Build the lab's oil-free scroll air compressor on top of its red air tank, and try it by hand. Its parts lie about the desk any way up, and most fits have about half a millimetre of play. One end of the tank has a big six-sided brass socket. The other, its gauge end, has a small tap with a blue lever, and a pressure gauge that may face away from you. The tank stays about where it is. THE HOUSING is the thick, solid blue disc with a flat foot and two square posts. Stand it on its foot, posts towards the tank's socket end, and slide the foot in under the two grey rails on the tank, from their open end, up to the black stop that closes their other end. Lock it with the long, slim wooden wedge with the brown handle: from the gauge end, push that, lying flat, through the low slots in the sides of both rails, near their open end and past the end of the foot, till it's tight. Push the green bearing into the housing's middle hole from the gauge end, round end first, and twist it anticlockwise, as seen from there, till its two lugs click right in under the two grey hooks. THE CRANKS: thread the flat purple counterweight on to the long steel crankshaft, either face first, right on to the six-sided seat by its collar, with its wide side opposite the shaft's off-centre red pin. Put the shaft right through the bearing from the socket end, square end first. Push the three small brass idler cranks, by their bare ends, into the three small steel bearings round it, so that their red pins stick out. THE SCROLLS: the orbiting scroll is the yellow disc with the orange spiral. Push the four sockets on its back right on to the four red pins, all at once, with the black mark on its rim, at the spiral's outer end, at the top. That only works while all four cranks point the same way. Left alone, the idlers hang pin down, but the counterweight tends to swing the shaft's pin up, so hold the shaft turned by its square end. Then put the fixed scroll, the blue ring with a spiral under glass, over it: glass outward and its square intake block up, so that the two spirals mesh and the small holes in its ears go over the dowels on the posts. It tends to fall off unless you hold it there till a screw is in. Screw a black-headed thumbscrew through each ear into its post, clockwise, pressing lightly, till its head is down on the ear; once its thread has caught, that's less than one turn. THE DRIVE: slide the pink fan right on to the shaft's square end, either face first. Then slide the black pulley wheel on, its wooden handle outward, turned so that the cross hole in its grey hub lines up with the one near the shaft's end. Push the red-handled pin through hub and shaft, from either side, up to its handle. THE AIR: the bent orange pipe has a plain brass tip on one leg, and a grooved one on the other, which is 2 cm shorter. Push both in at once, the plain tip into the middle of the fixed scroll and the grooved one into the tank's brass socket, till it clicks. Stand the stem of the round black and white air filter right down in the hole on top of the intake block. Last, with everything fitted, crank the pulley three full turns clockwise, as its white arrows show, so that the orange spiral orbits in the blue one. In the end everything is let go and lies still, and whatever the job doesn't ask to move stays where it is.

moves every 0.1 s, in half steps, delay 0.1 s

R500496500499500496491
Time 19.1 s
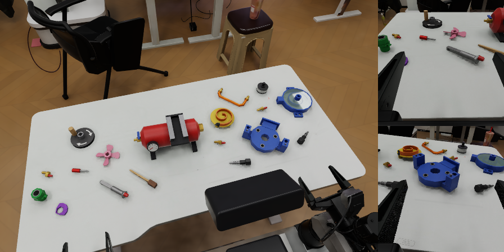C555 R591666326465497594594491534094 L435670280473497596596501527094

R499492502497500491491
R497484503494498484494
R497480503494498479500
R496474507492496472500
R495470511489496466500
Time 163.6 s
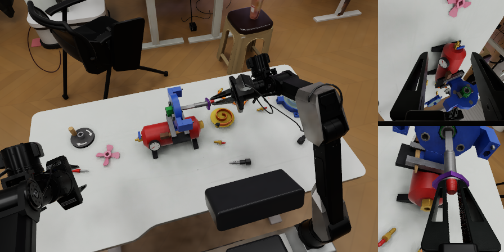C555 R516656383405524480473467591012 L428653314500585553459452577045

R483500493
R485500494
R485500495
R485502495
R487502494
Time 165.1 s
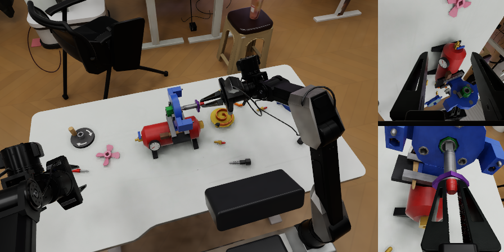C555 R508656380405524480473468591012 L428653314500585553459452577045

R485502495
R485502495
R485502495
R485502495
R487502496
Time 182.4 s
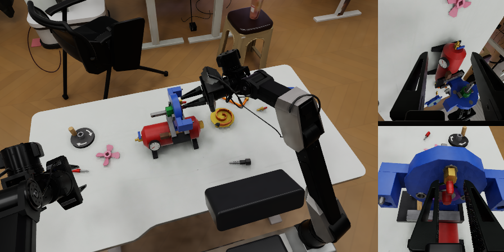C555 R493650377407527477473490596026 L428653314500585553459452577045

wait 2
R513496504
R525492507
R548484512
R566478517
R569492535506510493500
R563508548512516487500
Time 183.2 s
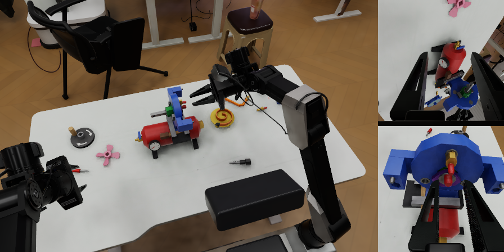C555 R502649379407528477473490596026 L428653314500585553459452577045

R548514541512516487500
R544518540513514485500
R548530543515516479500
R539520537511514484500
R544524534510512482500
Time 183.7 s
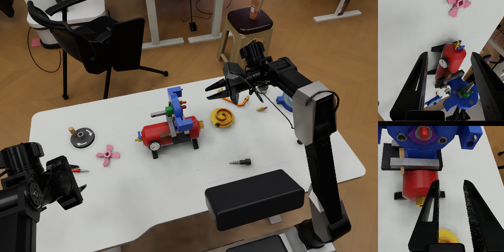C555 R514653389410543494484480597026 L428653314500585553459452577045

R550532536513512477500
R543524532510510482500
R547526531508510481500
R555532533511512476500
R548526527508510481500
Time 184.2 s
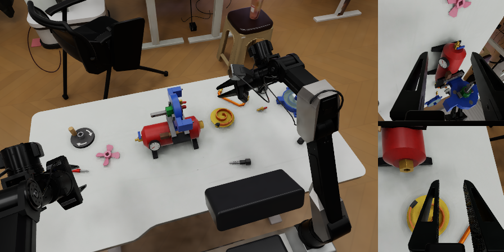C555 R524660397419558507488473595026 L428653314500585553459452577045

R551524524506508481500
R560530524507508475500
R552526522506508479500
R555526518504506478500
R561528518506504473500
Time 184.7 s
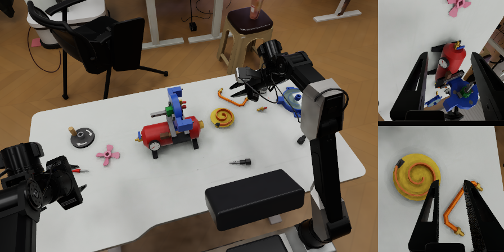C555 R537667403432571516489468594026 L428653314500585553459452577045

R558524517505506476500
R558522515502506478500
R566526511504504474500
R559522511502504478500
R562522508501504477500
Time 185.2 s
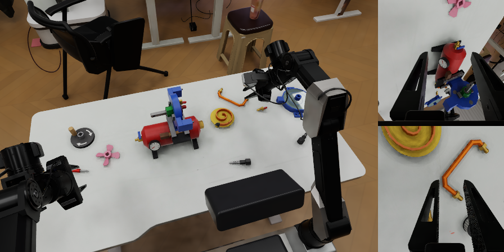C555 R553673407451584523485466593026 L428653314500585553459452577045

R569524506500502473500
R563522506499502477500
R563522504499502477500
R566522501498500472500
R561520497497500476500
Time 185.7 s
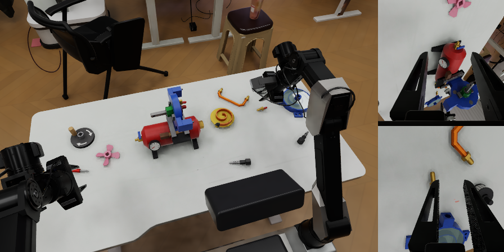C555 R567678408469592524479469593026 L428653314500585553459452577045

R550522500497500482500
R542522500496500484500
R535520500498500487500
R527516500497500489500
R516512501498500493500
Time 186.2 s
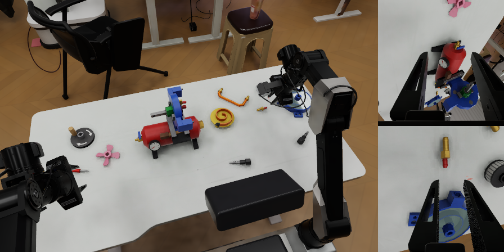C555 R577683408484596522474475593026 L428653314500585553459452577045

R506510502
R501514502
R501516502
R501516502
R501516504
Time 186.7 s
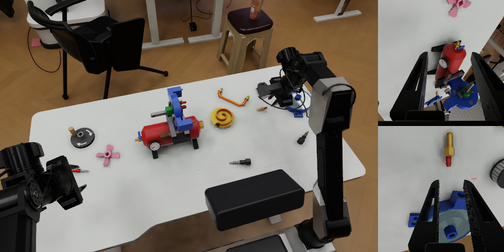C555 R578686408486597521474476593026 L428653314500585553459452577045

R501514502
R501508502
hold
hold
hold
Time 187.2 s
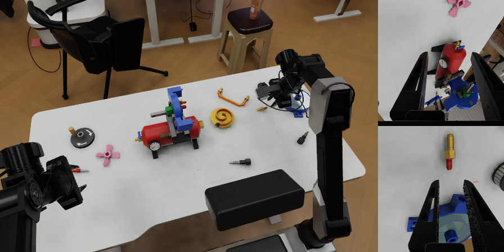C555 R578688409486597521474476593026 L428653314500585553459452577045

R499518504496500499500
R498530506494502498500
R496538507492502498500
R496532505494502498500
R497520503
R498514501496500499500
